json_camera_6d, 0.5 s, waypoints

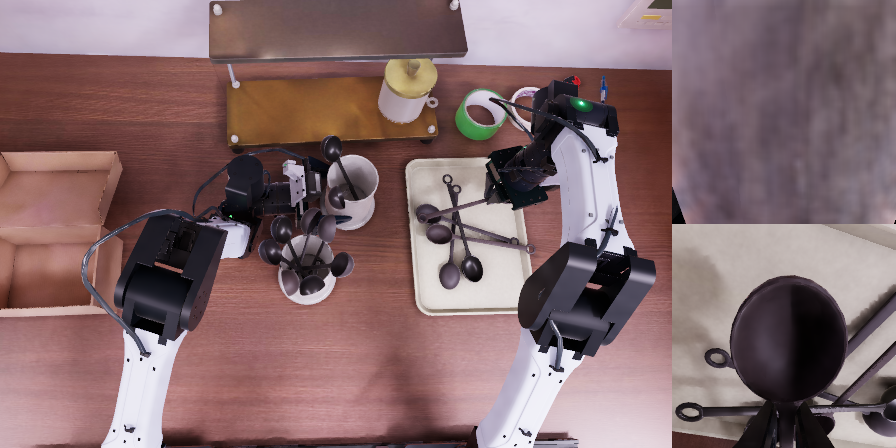R 277 -47 853, -22 35 91, 32 91 -28, 12. L 13 -52 869, 99 -6 13, 9 95 -28, 84. Camera 864, 5 -29 -96
{"right": {"position": [0.277, -0.047, 0.853], "rotation": [0.923, -0.228, 0.311, 0.318, 0.907, -0.278], "gripper": 0.012}, "left": {"position": [0.013, -0.052, 0.869], "rotation": [0.109, -0.294, -0.950, 0.093, 0.954, -0.285], "gripper": 0.084}}

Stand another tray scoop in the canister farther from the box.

{"right": {"position": [0.250, -0.064, 0.805], "rotation": [0.654, -0.626, 0.425, 0.651, 0.752, 0.105], "gripper": 0.000}, "left": {"position": [0.013, -0.051, 0.869], "rotation": [0.109, -0.295, -0.949, 0.093, 0.954, -0.285], "gripper": 0.070}}
